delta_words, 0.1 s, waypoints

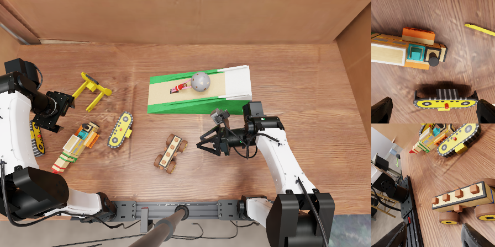R 52 667 165, -92 38 -2, 27 69 67, 43. L -403 656 251, -1 99 10, 30 -10 95, 72. Camera 850, 0 95 33, 100 0 0

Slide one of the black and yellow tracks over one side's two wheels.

R right 2 down 5 near 3 tipnear 2 tipleft 1 open 1 L left 50 away 13 tipnear 2 ccw 9 tipleft 1 open 1
